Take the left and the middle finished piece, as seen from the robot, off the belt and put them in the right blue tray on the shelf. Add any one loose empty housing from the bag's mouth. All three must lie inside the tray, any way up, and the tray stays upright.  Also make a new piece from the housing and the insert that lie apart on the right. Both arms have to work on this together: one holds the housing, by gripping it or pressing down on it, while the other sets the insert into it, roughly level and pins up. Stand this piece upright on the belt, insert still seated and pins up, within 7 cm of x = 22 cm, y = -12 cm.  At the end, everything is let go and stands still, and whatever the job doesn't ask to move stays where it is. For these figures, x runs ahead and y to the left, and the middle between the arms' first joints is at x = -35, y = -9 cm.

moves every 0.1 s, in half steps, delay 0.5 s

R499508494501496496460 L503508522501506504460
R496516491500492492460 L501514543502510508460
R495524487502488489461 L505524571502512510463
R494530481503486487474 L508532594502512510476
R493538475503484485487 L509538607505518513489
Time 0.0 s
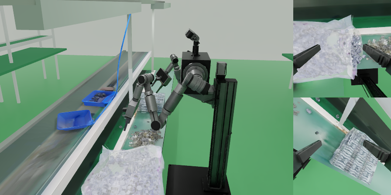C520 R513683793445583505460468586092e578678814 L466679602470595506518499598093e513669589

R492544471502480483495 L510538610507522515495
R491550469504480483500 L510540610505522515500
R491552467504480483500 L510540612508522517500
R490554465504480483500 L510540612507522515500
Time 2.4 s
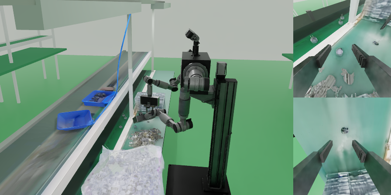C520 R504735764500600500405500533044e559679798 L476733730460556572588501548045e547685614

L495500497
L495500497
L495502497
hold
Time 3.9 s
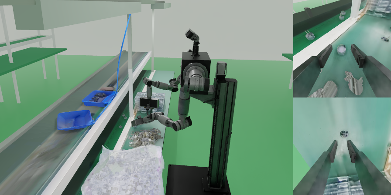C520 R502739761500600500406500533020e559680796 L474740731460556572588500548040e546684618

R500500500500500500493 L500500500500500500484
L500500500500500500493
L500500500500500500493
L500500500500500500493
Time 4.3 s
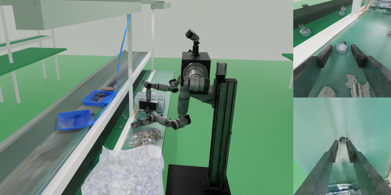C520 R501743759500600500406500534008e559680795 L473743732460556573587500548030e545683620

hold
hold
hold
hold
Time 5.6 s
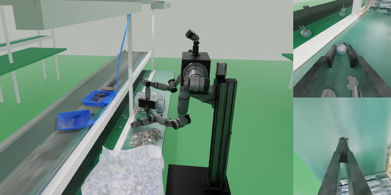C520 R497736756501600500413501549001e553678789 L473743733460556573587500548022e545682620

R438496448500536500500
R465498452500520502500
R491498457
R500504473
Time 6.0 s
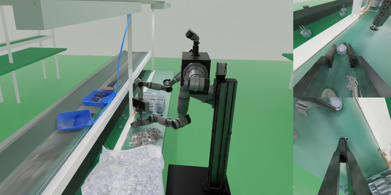C520 R481736746501600500438500579001e542672776 L473743733460556573587500548022e545682620

R505510487
R503508495
R502502498
hold
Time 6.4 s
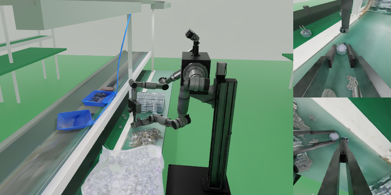C520 R473735736500600500452500588001e535665767 L473743733460556573587500548022e545682620

hold
R499502496
R499506494
R503508493
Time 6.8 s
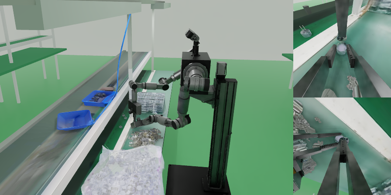C520 R472736734500600500452500588001e535665765 L473743733460556573587500548022e545682620

R505508493
R505508493
R505508495
R502506498
R502504498
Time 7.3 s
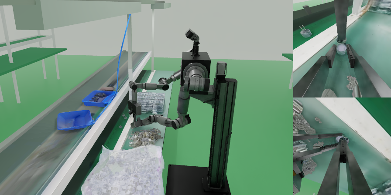C520 R472737733500600500452500588001e535665764 L473743733460556573587500548022e545682620

hold
hold
hold
hold
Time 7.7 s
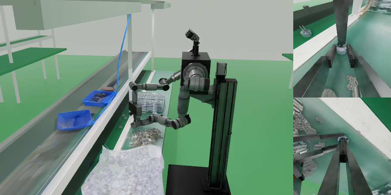C520 R473739732500600500452500588001e536665764 L473743733460556573587500548022e545682620

R502500498
R503502495
R502504498
R500504498
R500504498
R502504500
R500504500
R500506500
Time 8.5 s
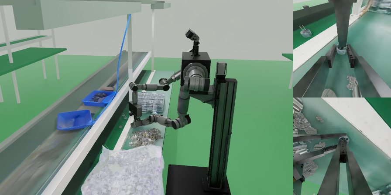C520 R474739731500600500452500588001e536666763 L473743733460556573587500548022e545682620

hold
R500500500
hold
hold
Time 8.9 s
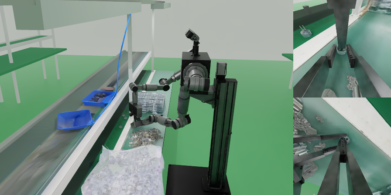C520 R474740731500600500452500588001e536666763 L473743733460556573587500548022e545682620

hold
R500500500500500500514
R500500500500500500508
R502482502
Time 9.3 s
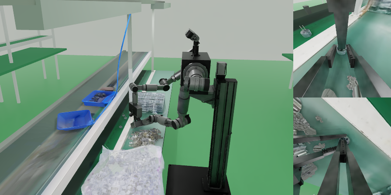C520 R474741731500600500452500588001e536666763 L473743733460556573587500548022e545682620

R503464503
R515470533506514509500
R527478560510528518500
R525492585513544532537 L500482498
R516500603518556543537 L500462498
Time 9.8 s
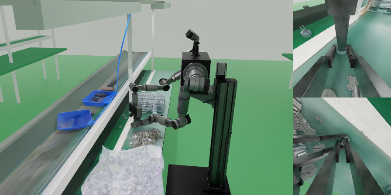C520 R474739731500600500452500588008e537667764 L473743733460555573588500548022e545682620

R479500601512558546526 L474462483
R441498595509556551513 L450464468500498500490
R422502584506554554500 L429478454500494500490
R415508572500550557500 L419494448500494500490
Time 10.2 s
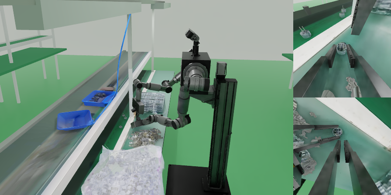C520 R477734742486599508473489596018e546674769 L473741733460556572587500549022e544682619

R424508555497542554500 L415498447498494500490
R436508545495536550500 L413498447498494500490
R452508533495522534500 L424500453500494500490
R466506522499510516500 L434504459500494502490
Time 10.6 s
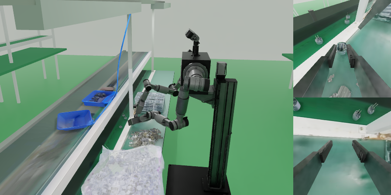C520 R467733763456586528524482595044e559683775 L464733728458555572587500550022e538682614

R484502512500504508500 L458512474
L477520487
L490512494
hold
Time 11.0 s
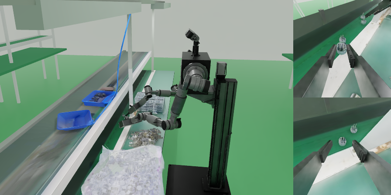C520 R453736774439568540553498585044e563684775 L446734716455556570584500554022e527678609

hold
hold
hold
R498512502500500500495 L500510500
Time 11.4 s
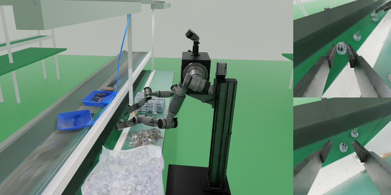C520 R450735775436566541555501584044e563684775 L440738712454556569583500555022e523676607

R499524506500500500495 L500522500
R497530507 L500522502
R493532508 L500518502
R493524506 L500512500
R495516503 L500510500
R496508501500500500474 L500504500500500500514
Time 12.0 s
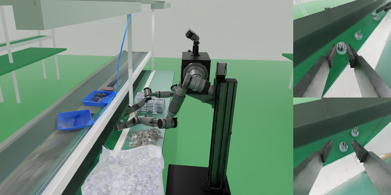C520 R450738775436566540554501584041e563684775 L440741711454556568583501555022e522676608

R500502500500500500474 L500500500500500500511
R500500500500500500484 L500502500500500500505
R500500500500500500493
R500500500500500500493
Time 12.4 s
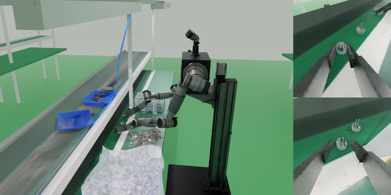C520 R450744777437566541554500584040e562684775 L439743711454556569583501555022e522675609

R500500500500500500493
hold
hold
hold
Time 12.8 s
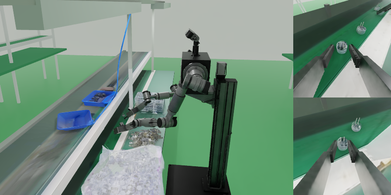C520 R449744777437566541555500584022e562684775 L439744711454556569583501555033e522675608

hold
R502478500 L505480493
R503454497 L511460485
R531440481 L526448460
R557432463 L539438442
R566432447 L551448425497502497511
R568432436 L561456415495504497511
R544420431500494500490 L566466408490512494505
R520408430500488500490 L567474406488520492500
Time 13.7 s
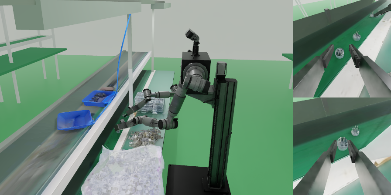C520 R451735775437566541554500584022e564685774 L442734709454555570583500555033e525678601

R502402432500480500490 L565482404484524493500e485462395
R494400434500474500490 L565488404482526492500e488456408
R492400434498472500490 L569496403481526490500
R490398435498470500490 L567500402480526492500
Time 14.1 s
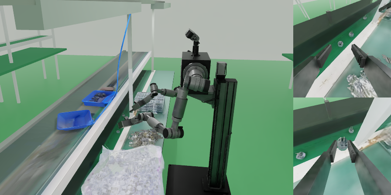C520 R465720762437566540553499585022e569686769 L456724692459559570586499551044e529679580

R488398435498470500490 L567502404480526494500
R490398435498470500490 L567504402481526496500e515458435
R488398435500468500490 L569508401479526498500e527468443
R486398434500468500490 L571512405481524496500
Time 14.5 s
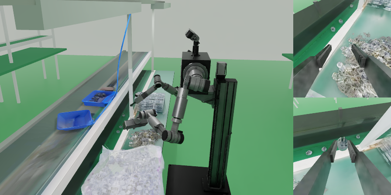C520 R464698748430566528536499593022e564683764 L470720671476569568594500533044e526670558

R464408436498470500490 L562536429487518497500
R441418437498470502490 L555560451491510498500
R414450451500470502490 L532560487496504499500e537536508
R392480466500468500490 L509554514e527554531
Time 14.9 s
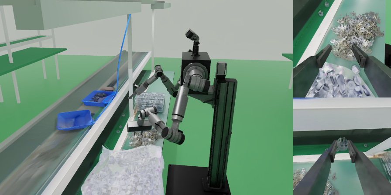C520 R462676734426566510512499599022e551676759 L485721650491579560599501513044e527659542

R391500481498474500490 L503536516
R395512490498482500490 L502518508
R423510494500490500490 L499508504
R448506495500494500490e486478491
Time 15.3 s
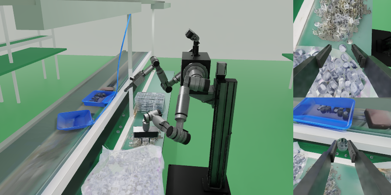C520 R449659720425566491488500599022e538665756 L496731639498584554600500503044e531656536

R473504498e497490486 Le508510507
R495502497 Le507510505
hold
hold
